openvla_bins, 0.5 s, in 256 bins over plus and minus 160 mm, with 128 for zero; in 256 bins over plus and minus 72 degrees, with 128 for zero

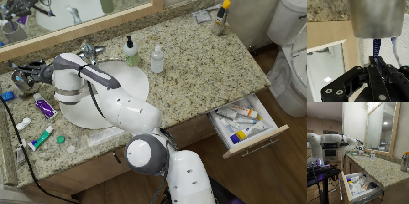R -543 -134 970, -97 -21 14, -25 84 -48, 11. Camera 979, 0 -42 -91

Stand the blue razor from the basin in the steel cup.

126 137 139 131 136 125 0
